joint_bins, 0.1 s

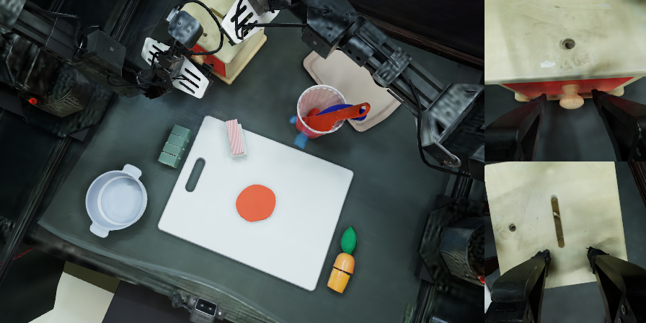R joints -23 46 -46 0 59 0, 244 151 121, 18 47 -86, 93 -37 0, 36. L joints 6 -1 57 74 43 -131, 168 214 49, 69 -18 -70, -26 -97 -1, 49. Camera -100 15 697, 14 4 -99, 37 -93 1

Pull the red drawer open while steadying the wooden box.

128 128 128 128 128 128 148 129 128 128 127 127 129 30
